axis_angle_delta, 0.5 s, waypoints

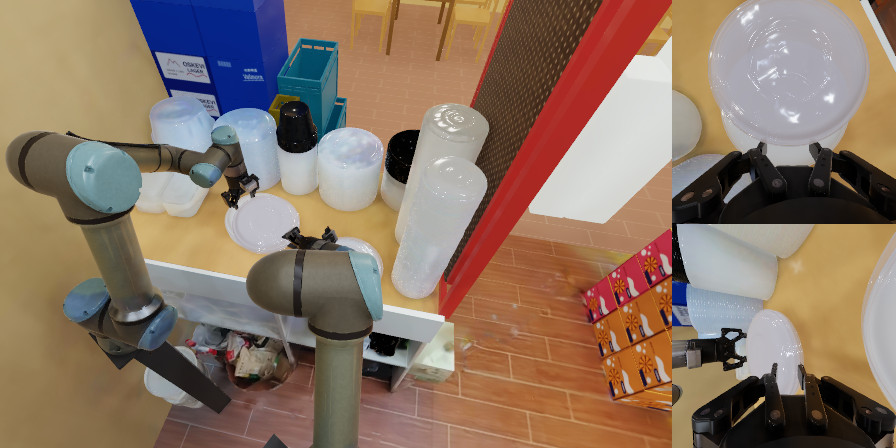R 512 121 61, 7 85 -51, -5 -51 -86, 35. L 535 363 55, 0 -1 -100, -100 8 0, 70. Camera 84 -403 1011, 49 37 -79, 62 -78 2

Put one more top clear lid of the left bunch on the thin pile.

right position: 0.1 0.7 0.2; rotation: 0.46 -0.67 -0.58 0.2; gripper: 3.5
left position: 0.0 0.0 0.1; rotation: 0.57 -0.81 0.14 0.1; gripper: 7.0
